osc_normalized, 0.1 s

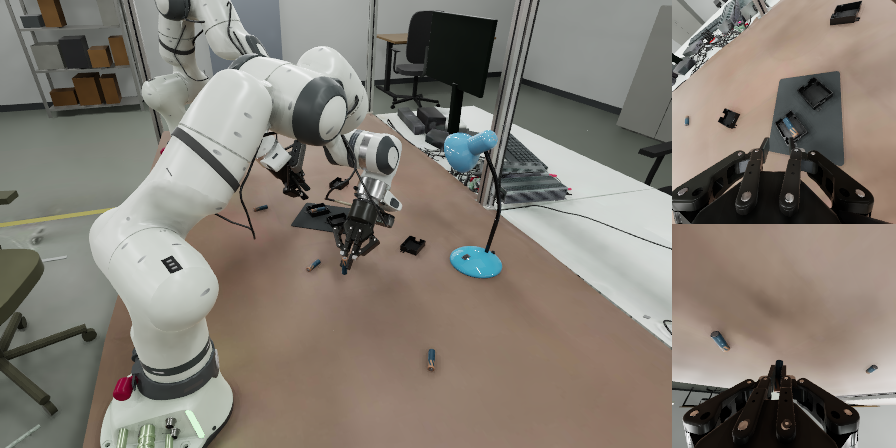R 387 -253 63, -49 -51 -71, 72 -70 0, 13. L 367 137 79, 57 9 -81, -37 -85 -36, 36. Camera 125 -1041 694, 24 82 -53, 96 -28 0

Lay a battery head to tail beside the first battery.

[0.000, 0.000, 0.000, 0.000, 0.000, 0.000, 0.99, -0.048, 0.023, -0.001, 0.103, 0.072, -0.178, 0.18]
